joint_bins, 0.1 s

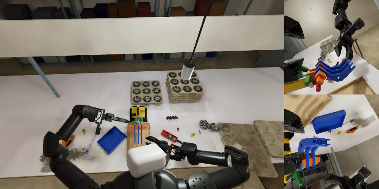R joints -85 -77 126 -136 13 2 -16, 349 -37 214, 49 85 -22, 42 0 91, 44. L joints -93 57 -82 -82 -65 -69 37, 438 94 361, -10 -93 -35, 49 26 -83, 43. Camera -57 16 1258, 64 -3 -77, -5 -100 0

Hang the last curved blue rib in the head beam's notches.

128 128 128 128 128 128 128 122 119 115 124 127 119 123 117 120
